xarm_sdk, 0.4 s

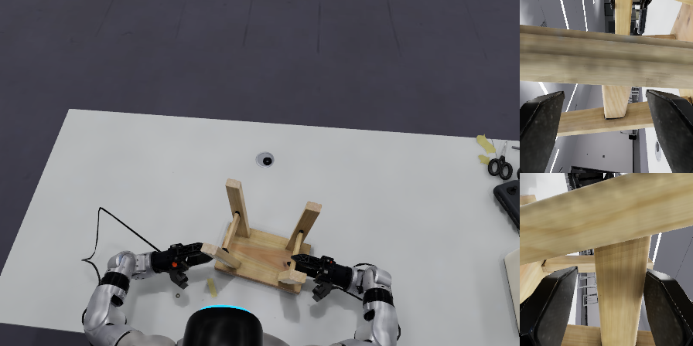R 249 -116 124, 21 97 13, 4 -14 99, 42. L 259 87 134, 22 -96 16, 2 -16 -99, 56. Camera -30 -50 1043, 49 3 -87, 6 -100 0
right.set_servo_cartesian([249.1, -116.4, 123.9, 82.4, -3.8, 168.5])
right.set_gripper_position(417)
left.set_servo_cartesian([258.8, 86.8, 133.9, -80.9, -1.1, -167.2])
left.set_gripper_position(557)

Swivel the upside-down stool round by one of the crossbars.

right.set_servo_cartesian([253.0, -116.9, 130.0, 82.1, -2.2, 155.1])
right.set_gripper_position(422)
left.set_servo_cartesian([285.1, 72.1, 124.3, -82.8, -2.5, -172.4])
left.set_gripper_position(562)
